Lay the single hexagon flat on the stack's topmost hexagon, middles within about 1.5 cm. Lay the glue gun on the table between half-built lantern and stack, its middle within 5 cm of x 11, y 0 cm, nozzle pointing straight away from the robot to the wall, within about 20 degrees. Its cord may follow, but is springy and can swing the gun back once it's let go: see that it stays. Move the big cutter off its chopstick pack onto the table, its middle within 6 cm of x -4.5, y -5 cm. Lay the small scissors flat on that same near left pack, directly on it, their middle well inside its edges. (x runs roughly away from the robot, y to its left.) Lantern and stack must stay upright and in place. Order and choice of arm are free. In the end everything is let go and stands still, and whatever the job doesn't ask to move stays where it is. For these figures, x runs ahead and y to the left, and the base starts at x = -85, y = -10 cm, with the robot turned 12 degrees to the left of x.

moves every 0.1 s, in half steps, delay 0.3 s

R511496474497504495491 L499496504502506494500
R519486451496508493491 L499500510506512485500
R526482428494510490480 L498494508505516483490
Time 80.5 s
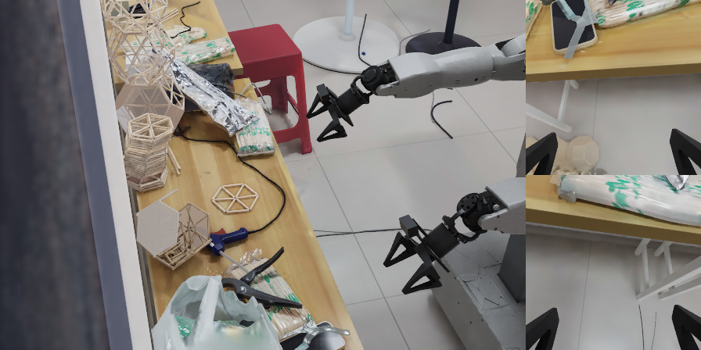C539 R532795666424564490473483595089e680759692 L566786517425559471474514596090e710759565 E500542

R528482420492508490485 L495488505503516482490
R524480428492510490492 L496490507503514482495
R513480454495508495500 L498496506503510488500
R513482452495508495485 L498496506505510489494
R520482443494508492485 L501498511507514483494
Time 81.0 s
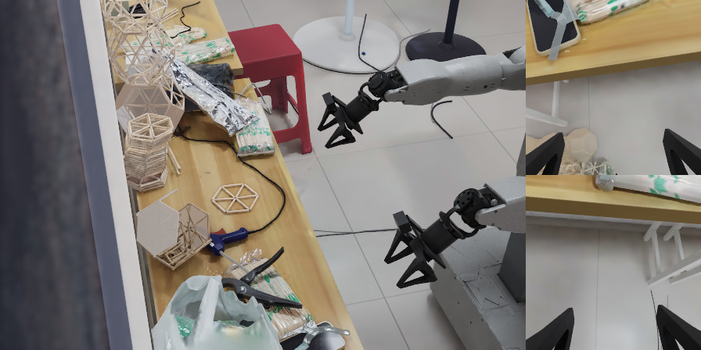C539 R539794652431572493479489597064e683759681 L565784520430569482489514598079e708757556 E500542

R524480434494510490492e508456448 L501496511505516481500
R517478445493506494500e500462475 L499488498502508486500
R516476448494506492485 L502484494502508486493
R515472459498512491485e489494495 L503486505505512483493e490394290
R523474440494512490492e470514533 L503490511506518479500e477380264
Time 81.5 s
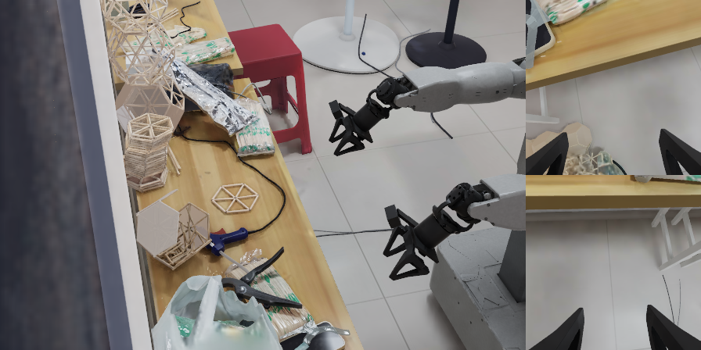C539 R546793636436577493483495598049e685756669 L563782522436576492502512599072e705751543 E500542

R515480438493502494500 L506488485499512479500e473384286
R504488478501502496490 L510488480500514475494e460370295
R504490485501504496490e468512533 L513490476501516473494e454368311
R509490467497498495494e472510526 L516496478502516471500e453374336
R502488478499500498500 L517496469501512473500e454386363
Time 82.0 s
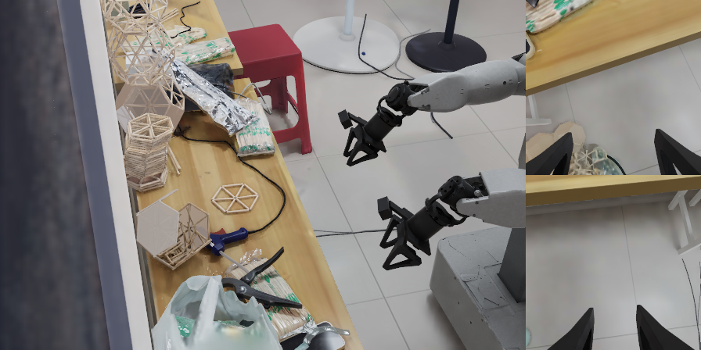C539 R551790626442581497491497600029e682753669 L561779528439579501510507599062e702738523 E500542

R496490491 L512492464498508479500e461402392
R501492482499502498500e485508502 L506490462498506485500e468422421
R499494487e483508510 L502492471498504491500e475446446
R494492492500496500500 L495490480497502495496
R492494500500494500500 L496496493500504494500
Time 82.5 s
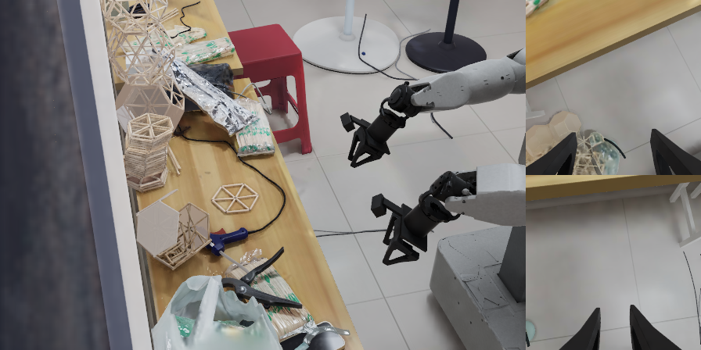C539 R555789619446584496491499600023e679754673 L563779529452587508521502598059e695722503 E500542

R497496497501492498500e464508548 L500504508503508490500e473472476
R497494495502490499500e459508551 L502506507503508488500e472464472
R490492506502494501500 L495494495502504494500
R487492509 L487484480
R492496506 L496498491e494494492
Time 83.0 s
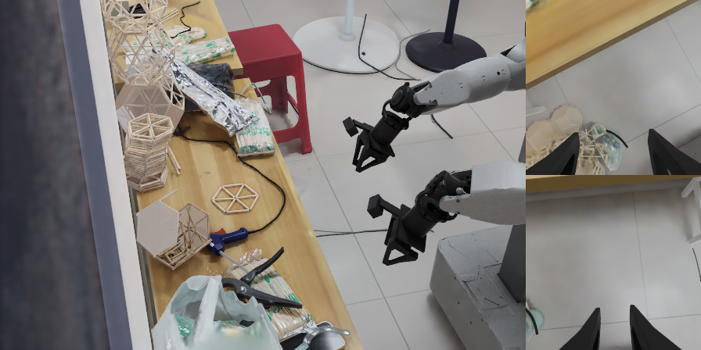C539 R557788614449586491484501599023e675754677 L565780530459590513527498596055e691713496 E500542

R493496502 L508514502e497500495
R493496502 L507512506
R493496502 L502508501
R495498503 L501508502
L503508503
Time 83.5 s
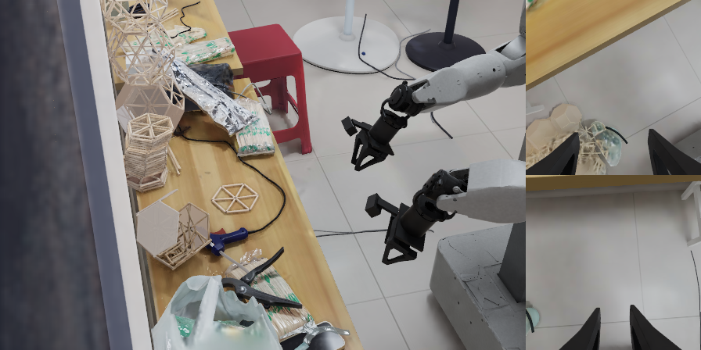C539 R555788615449585491483500599023e673754681 L562776527458590511527500596055e689709493 E500542

L502506501
L500504500
L500504500
L500504500
L500504500
L502504501
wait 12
B505500500
B510500500
B515499500
B518499500
B519499500
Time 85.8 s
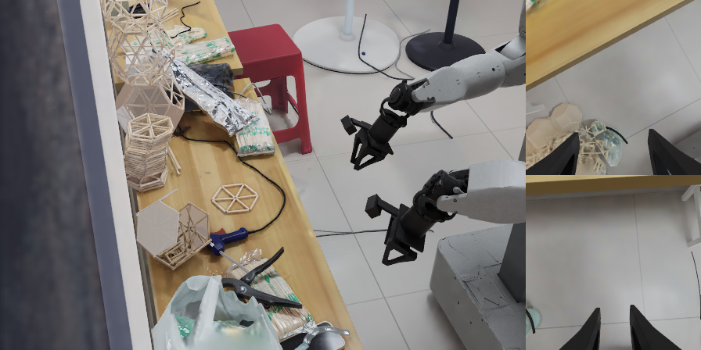C539 R555787615448585491483500599023e671754680 L562776526458590511526500597055e688709493 E500542

B520499500
B520499500
B520498500
B520498500
B520498500
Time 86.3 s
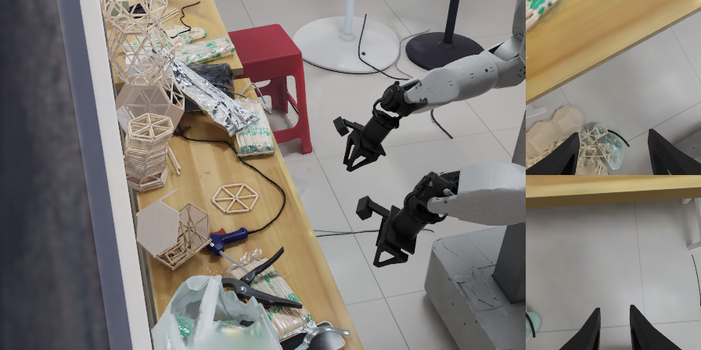C539 R549787614448585491483500599023e666754679 L556776525458590511526500597055e683709492 E500542

B520498500
B520498500
B520498500
B520497500
B520497500
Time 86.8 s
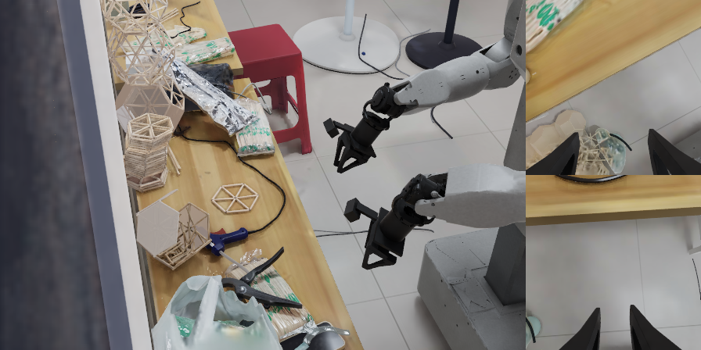C539 R543787612448585491483500599023e660754677 L550776523458590511526500597055e677709490 E500542

B520497500
B520497500
B519498500
B519498500
B519498500
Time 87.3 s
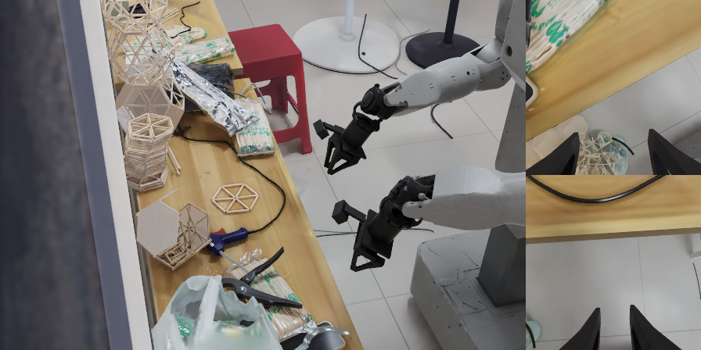C539 R537787611448585491483500599023e654754676 L544776522458590511526500597055e670709489 E500542

B520497500
B520497500
B520497500
B520497500
B520498500
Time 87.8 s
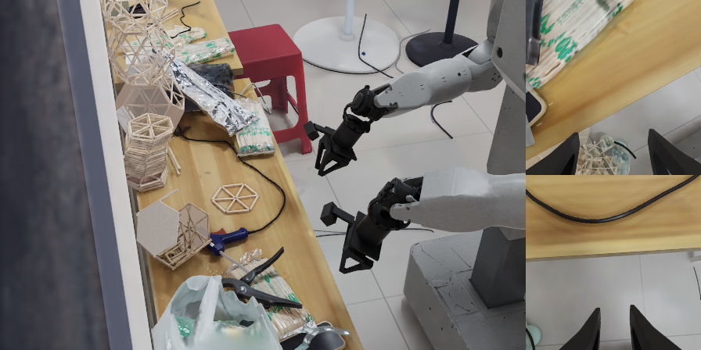C539 R530787609448585491483500599023e647754674 L537776520458590511526500597055e664709487 E500542

B520498500
B520498500
B520498500
B520497500
B520497500
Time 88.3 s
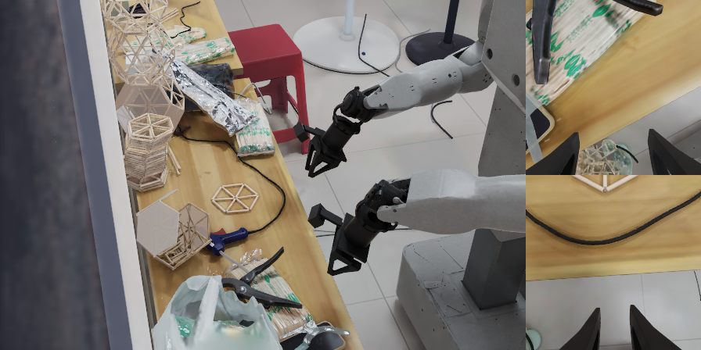C539 R525787608448585491483500599023e642754673 L532776519458590511526500597055e658709486 E500542

B520497500
B520497500
B520498500
B519498500
B519498500
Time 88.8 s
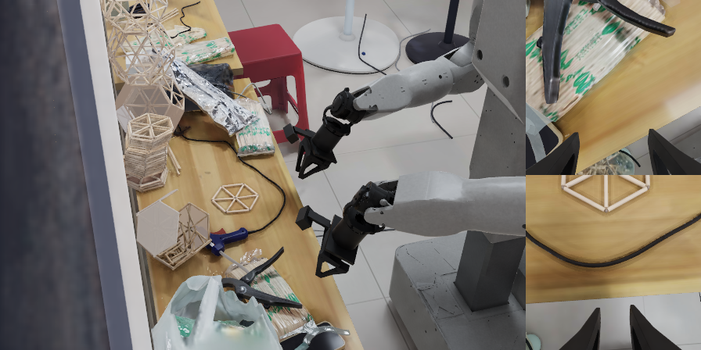C539 R519787606448585491483500599023e636754672 L526776518458590511526500597055e652709484 E500542

B519497500
B520497500
B520497500
B520498500
B520498500
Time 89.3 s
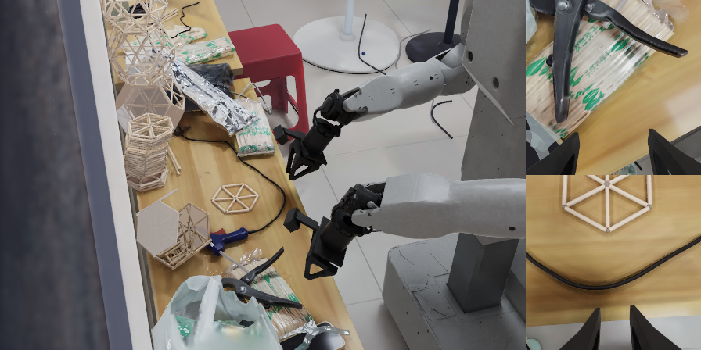C539 R513787605448585491483500599023e630754670 L520776516458590511526500597055e646709483 E500542

B520498500
B520497500
B520497500
B520497500
B520498500
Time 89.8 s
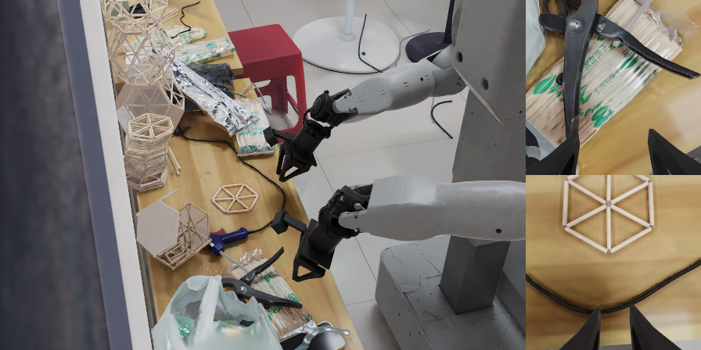C539 R507787604448585491483500599023e624754669 L514776515458590511526500597055e640709482 E500542

B520498500
B520498500
B520497500
B520497500
B519497500
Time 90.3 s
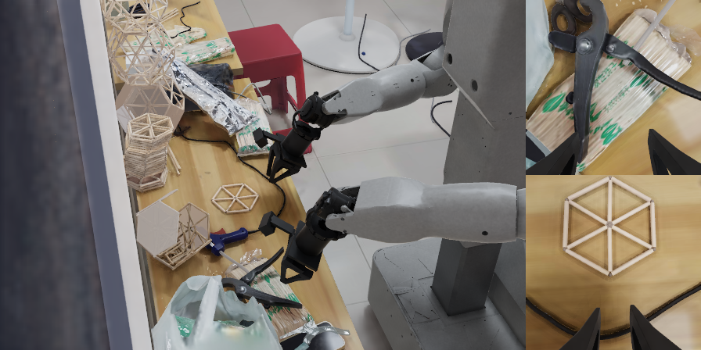C539 R500787602448585491483500599023e617754667 L508776513458590511526500597055e634709480 E500542

B519497500
B519498500
B520498500
B520498501
B520498500
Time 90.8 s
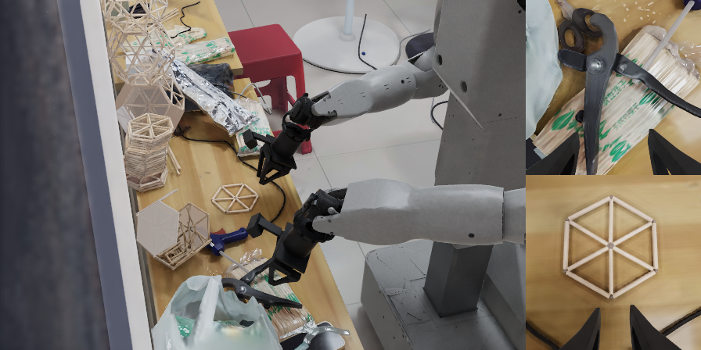C539 R494787601448585491483500599023e611754666 L502776512458590511526500597055e628709479 E500542

B520497500
B515497500
B510498500
B506498500
hold
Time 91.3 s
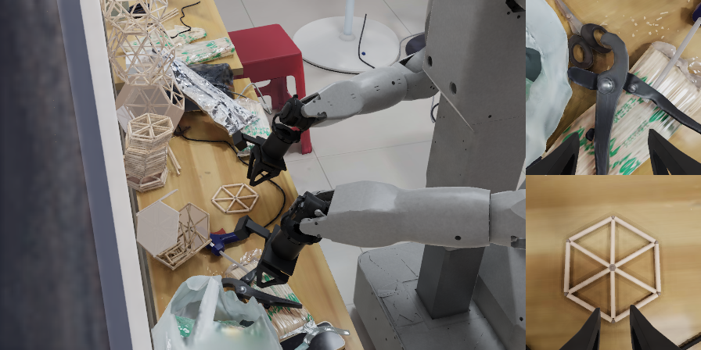C539 R488787599448585491483500599023e606754665 L496776511458590511526500597055e623709478 E500542

hold
hold
E500575
E500575
E500531
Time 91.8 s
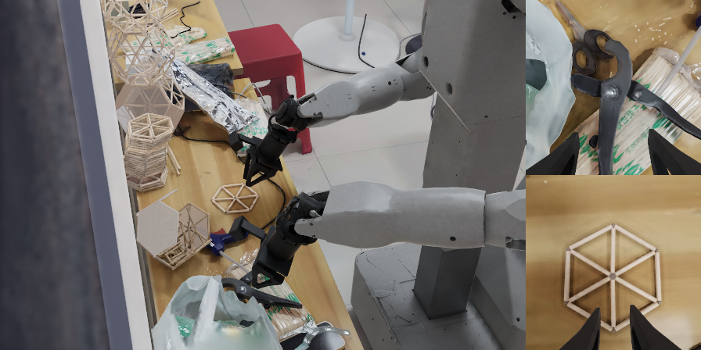C539 R487787599448585491483500599023e604754664 L494776510458590511526500597055e621709477 E500545

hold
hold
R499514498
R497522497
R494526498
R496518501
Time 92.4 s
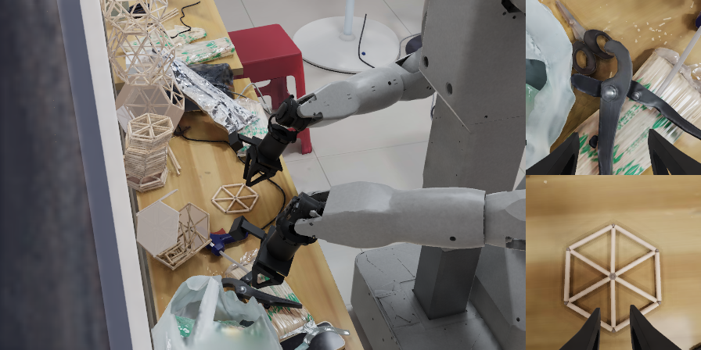C539 R487787599448585491483501599023e604754665 L494776510458590511526500597055e621709477 E500557

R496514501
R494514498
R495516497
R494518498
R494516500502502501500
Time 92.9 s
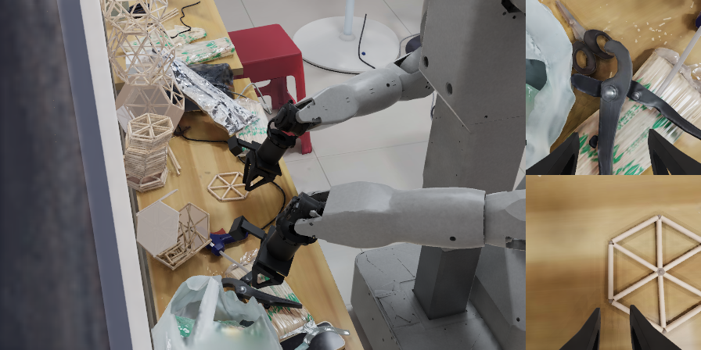C539 R487792599449585491483501599023e603753665 L494776510458590511526500597055e621709477 E500557

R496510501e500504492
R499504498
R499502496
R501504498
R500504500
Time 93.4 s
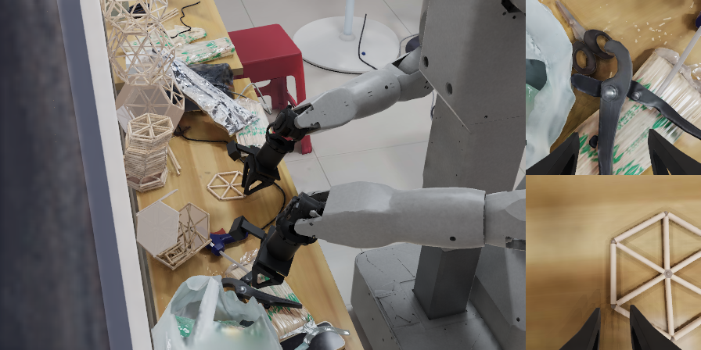C539 R486794599448585492484500599023e603753665 L494776510458590511526500597055e621709477 E500557

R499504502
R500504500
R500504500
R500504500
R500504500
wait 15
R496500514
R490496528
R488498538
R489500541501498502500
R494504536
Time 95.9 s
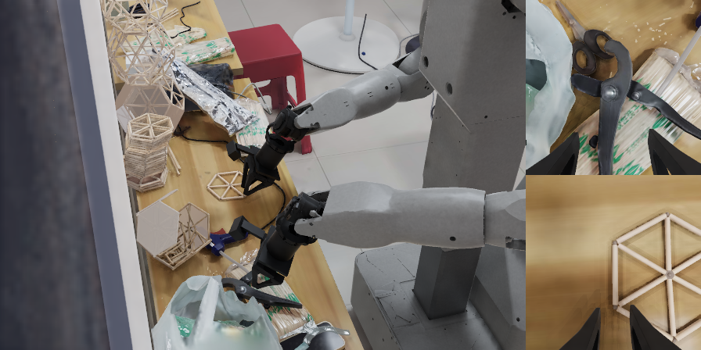C539 R485793600448585491484500599023e603753666 L494776510458590511526500597055e621709477 E500557

R497506528
R499506518
R499506512
R501508513
R500510516e490500528
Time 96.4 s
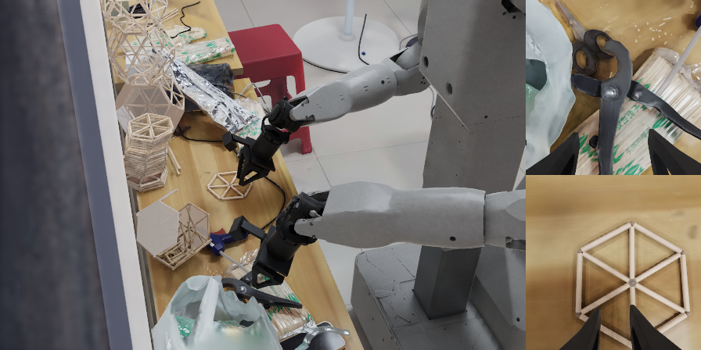C539 R482793608447584492484499599023e602753672 L494776510458590511526500597055e621709477 E500557

R497510520e487500532
R494506523
R494502513
hold
hold
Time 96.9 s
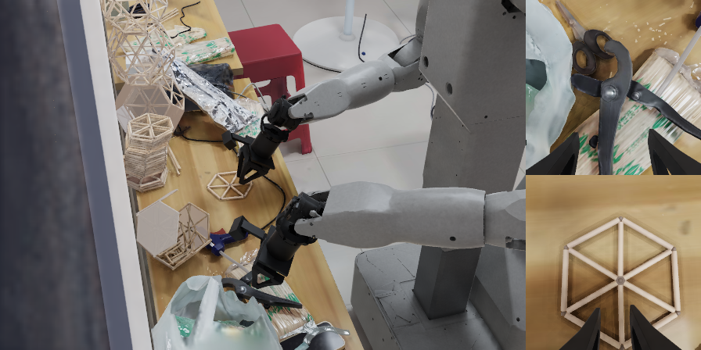C539 R482794612448585492483499599023e601753675 L494776510458590511526500597055e621709477 E500557

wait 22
R501510498
R501516496499500498500
R501518496
R501520502
R501520504e490500520
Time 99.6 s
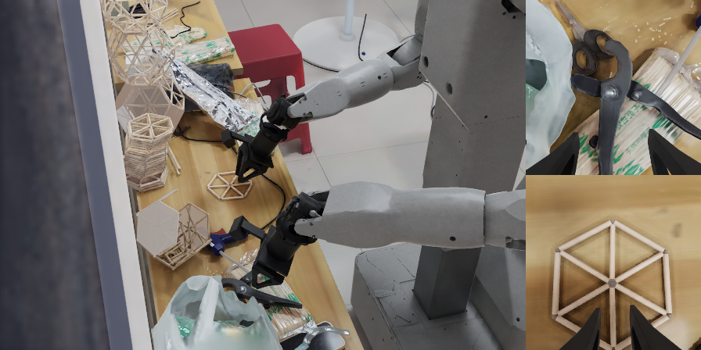C539 R482795611448585491483500599023e600753677 L494776510458590511526500597055e621709477 E500557

R501520504e487498524
R497516512
R493510517
R497508510
R500508506
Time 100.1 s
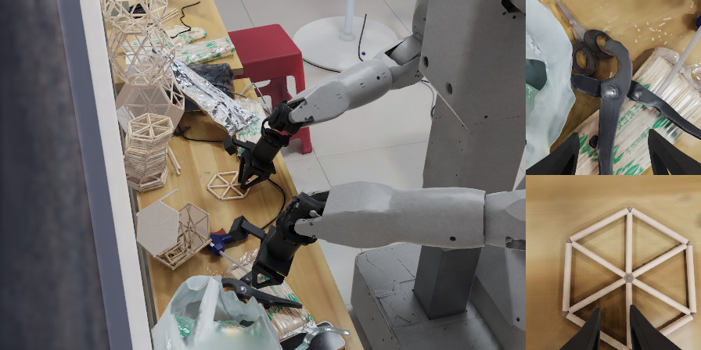C539 R483798609448585489482502598023e599752678 L494776510458590511526500597055e621709477 E500557

R500508508
R500508506502500501477
R501508504502500501477
R502506501501500498490
R502506499
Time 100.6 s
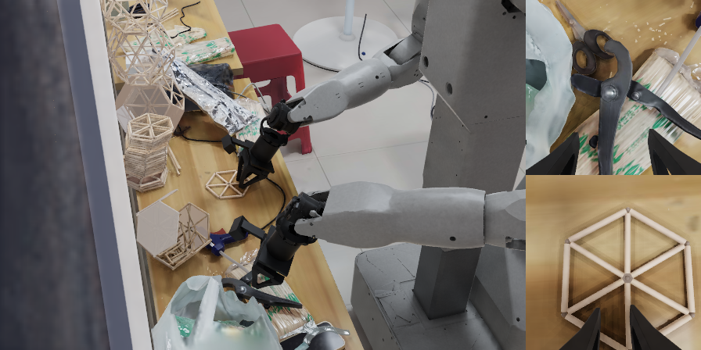C539 R482798611448585491483500599010e598752679 L494776510458590511526500597055e621709477 E500557

hold
hold
hold
hold
hold
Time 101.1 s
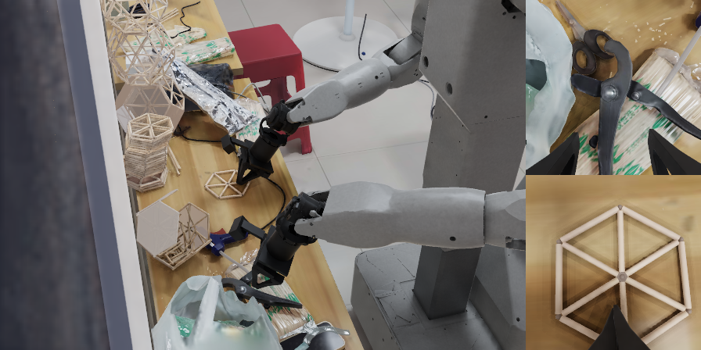C539 R482798611448585491483500599000e598752679 L494776510458590511526500597055e621709477 E500557

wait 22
R500490500
R500478500
R493478504499496502514
R489486503497494503511
R490498506499496502520
R491502510501500502512e480496528
R494508500499500502507e481496526
R494512500
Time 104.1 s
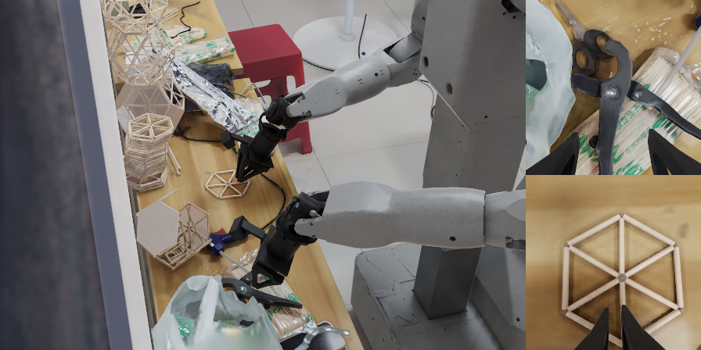C539 R481795612448585490481500598015e597752681 L494776510458590511526500597055e621709477 E500557

R491512510
R495512505
R495514503
R496516501e486498515
R496512499e485496517
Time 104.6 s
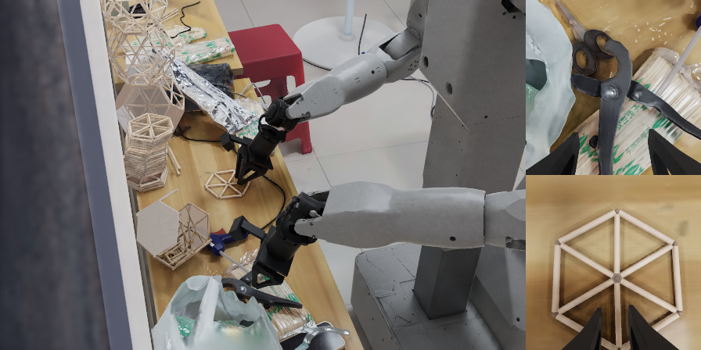C539 R481797612449585489481500598021e595751685 L494776510458590511526500597055e621709477 E500557

R495508503
R497508503
R499506502
R499506502
R499506502
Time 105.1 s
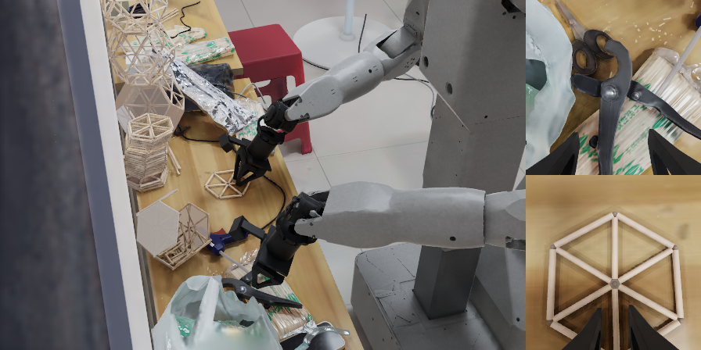C539 R480798612448585489481500598021e593750686 L494776510458590511526500597055e621709477 E500557

R499506502
R500506500
R500506500
R502506501
R502506501
R500506500
R500506500
R500506500
R502506501
R502506501
R502506501
R500506500
R502506501
R502506501
R502506501
R502506501
R502506501
R502506501
R500506500
R502506501
R502506501
R502506501
R502506501501500498479
R502506501501500498479
R498506506502500501491
R498504508
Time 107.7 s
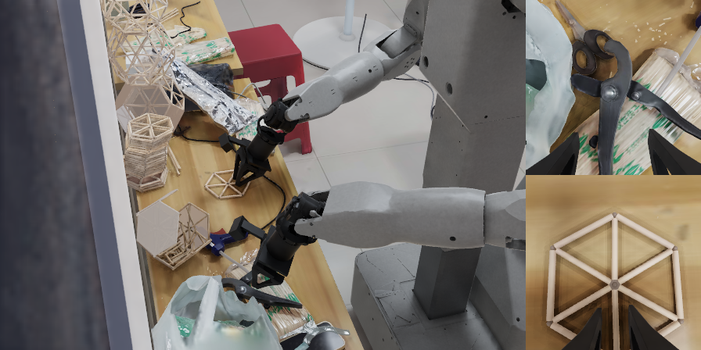C539 R480798611448584488480502598009e593750687 L494776510458590511526500597055e621709477 E500557

R500504508
R500504508
R500504508
R500504508
R500504508
R498504506
R501504502
R501504502
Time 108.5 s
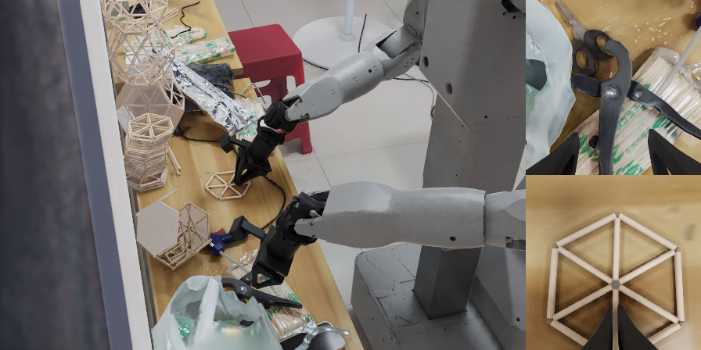C539 R480798612448584488480502598004e593750687 L494776510458590511526500597055e621709477 E500557

R502504501
R502504501
R502504499
R502504499
R502504499
R501504498
R501504498
R501504498
R501504498
R500504500
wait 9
R496476501
R493448502
R479410502
R465382499497498503496
R455372496497496505496
R447368498497498505496
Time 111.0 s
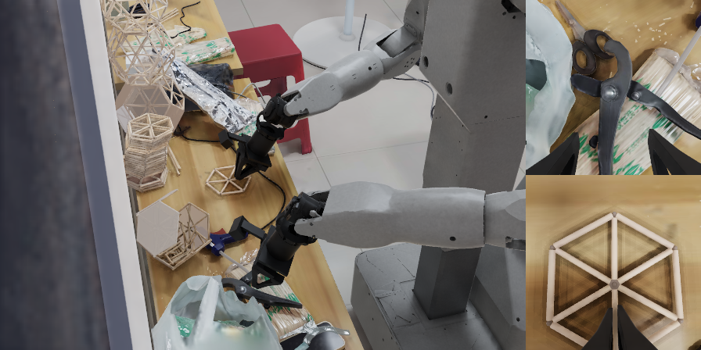C539 R480792615450586491480499598004e591749688 L494776510458590511526500597055e621709477 E500557

R439368510498496508496
R435364524502498507496
R432376521 L497490503
R425392517501498502496 L495490503
R418424519 L499498502
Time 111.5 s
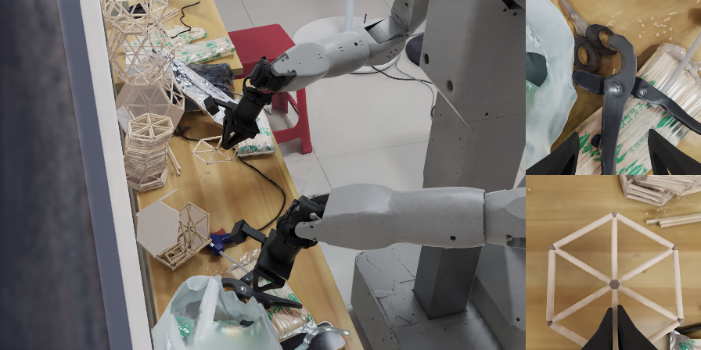C539 R471767617450586487477501597004e578740691 L495778510459590511525500597055e621706478 E500557

R416446521
R419466524e432440529 L501510498
R424480521e431440531 L502514501
R426478521499498504496 L502510501
R422468527500502508496
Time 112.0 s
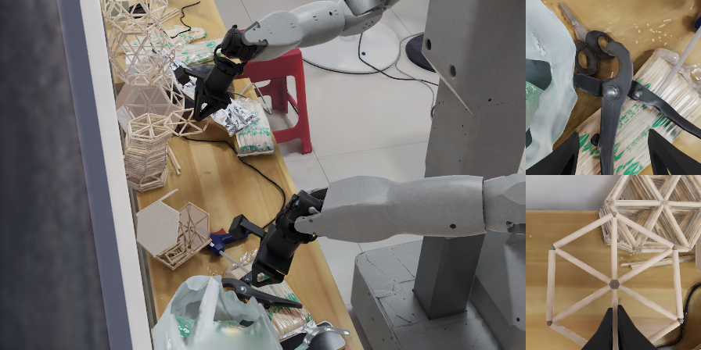C539 R454755621451586488475499597004e562724698 L494775510458590511526500597055e620701480 E500557

R440474515498500506496
R465482501e458452524
R474484497e459448528
R466474510
R452462518500504508496
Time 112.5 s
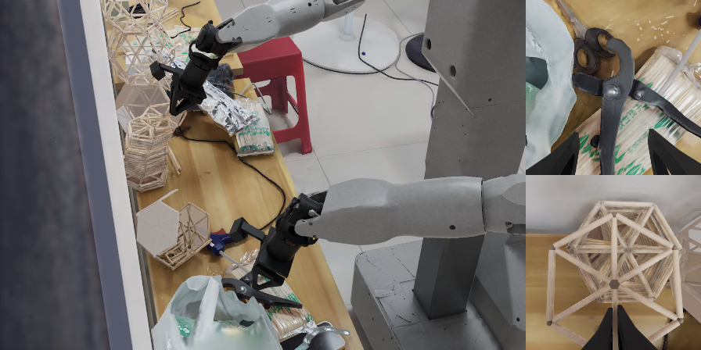C539 R442757625451586487474500597004e551715702 L495777510458590511526500597055e620701480 E500557

R468472504498502506496e469458516
R478480496e470456521
R475474500
R465466507498502508496
R472474503498500506496e477464510 L498496499
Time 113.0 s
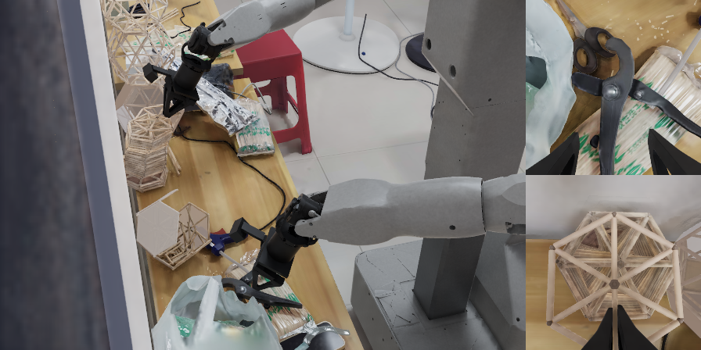C539 R439758626452587487473500596004e545707705 L495777510458590511526500597055e620701480 E500557

R487482494e480470511
R486474496 L500496500
R484470498497502505496 L500496500
R491478494 L500496500
R491480494 L500496500
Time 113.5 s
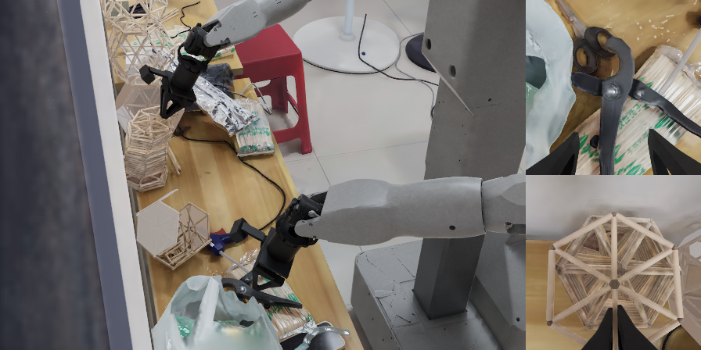C539 R435757628451586487473499596004e541703707 L495777510458590511526500597055e620701480 E500557

R491480494 L500496500
R495482495 L498496499
R497488495 L500496500
R499494498
R501496498 L500496500
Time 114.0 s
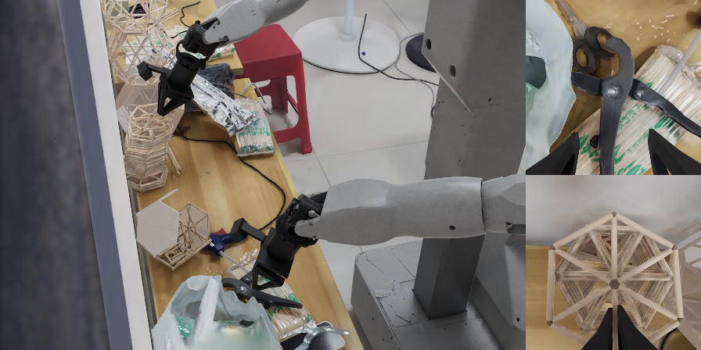C539 R434755628450586487474499597004e541702707 L495777510458590511526500597055e620701480 E500557

R501496498
R500496500
L500496500
R501496498
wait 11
R500504500
R498510501
R498516501
R497518503e488478507
R500518500e485474508
R494504500
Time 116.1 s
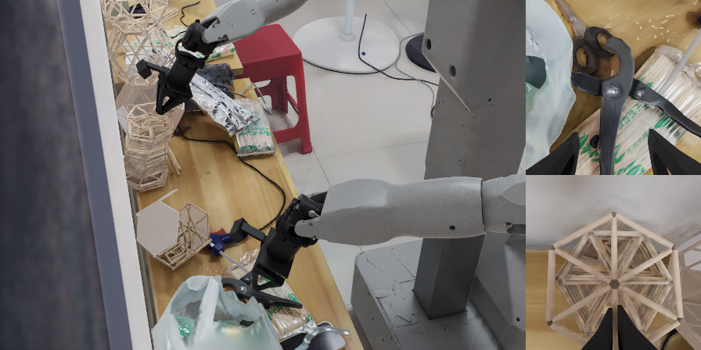C539 R433756628449585487474500597004e541702707 L495777510458590511526500597055e620701480 E500557

R485494510
R491504510
R497508503e490482506
R499504502e490482506
R497494503
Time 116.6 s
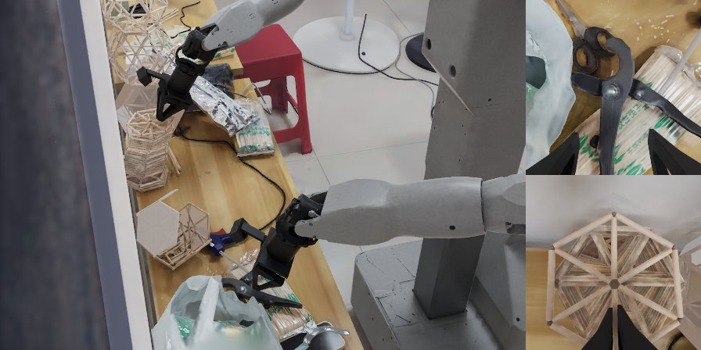C539 R433760627449585487474500597004e539699708 L495777510458590511526500597055e620701480 E500557

R495492505
R497496503
R499496502
R499496504
R499496502
